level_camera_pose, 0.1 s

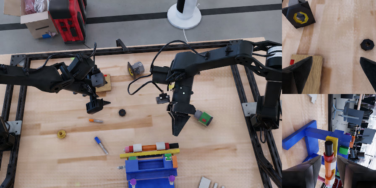R 104 767 238, -18 37 -91, 3 -92 -38, 26. L -141 852 419, 59 79 16, 19 6 -98, 79. Camera 904, -1 90 44, 100 1 0
R526692309482537409503408462026 L465713355559579516519506402079

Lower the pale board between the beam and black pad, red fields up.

R526692309482537409503408462027 L453709365551585510515503401079
